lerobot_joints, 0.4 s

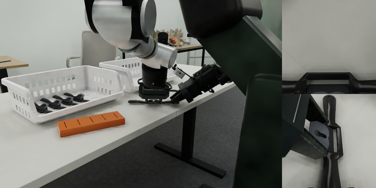R joints -17 -40 93 -88 81 49 24, 98 -66 18, 62 53 -58, 65 -76 0, 25. L joints -11 28 -62 -103 -13 43 63, 147 5 23, 36 -42 -83, -75 -66 0, 43. Camera -387 640 307, 66 -69 -30, -73 -69 0
{"right_j1.pos": -17.3, "right_j2.pos": -39.7, "right_j3.pos": 92.9, "right_j4.pos": -88.3, "right_j5.pos": 81.2, "right_j6.pos": 48.9, "right_j7.pos": 24.2, "right_grip.pos": 28, "left_j1.pos": -10.7, "left_j2.pos": 28.2, "left_j3.pos": -62.3, "left_j4.pos": -102.9, "left_j5.pos": -12.8, "left_j6.pos": 43.4, "left_j7.pos": 63.0, "left_grip.pos": 48}

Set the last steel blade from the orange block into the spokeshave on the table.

{"right_j1.pos": -17.3, "right_j2.pos": -39.7, "right_j3.pos": 92.9, "right_j4.pos": -88.3, "right_j5.pos": 81.2, "right_j6.pos": 48.9, "right_j7.pos": 24.2, "right_grip.pos": 45, "left_j1.pos": -10.5, "left_j2.pos": 28.1, "left_j3.pos": -62.3, "left_j4.pos": -102.5, "left_j5.pos": -13.4, "left_j6.pos": 42.6, "left_j7.pos": 62.8, "left_grip.pos": 63}
